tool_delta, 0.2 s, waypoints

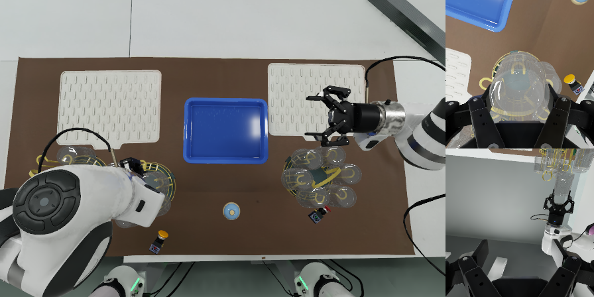R 219 522 144, -100 0 4, -4 9 -100, 87. L -193 587 -34, 0 100 0, 31 0 -95, 68. Camera 856, 2 99 12, 100 -2 0

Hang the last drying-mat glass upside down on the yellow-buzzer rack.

R499500500500500500501 L508496536501501501459
